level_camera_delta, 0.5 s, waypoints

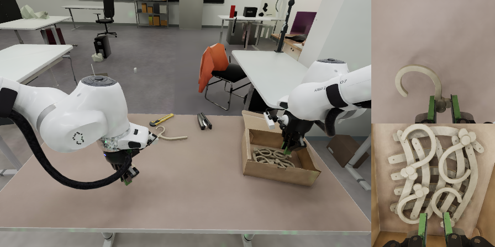R 405 499 509, 0 100 0, 4 0 100, 18. L -179 511 367, 0 100 0, 76 0 -64, 21. Camera 577, 2 60 80, 100 -3 0

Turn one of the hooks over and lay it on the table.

R500532500500497500501 L501541501500500500479
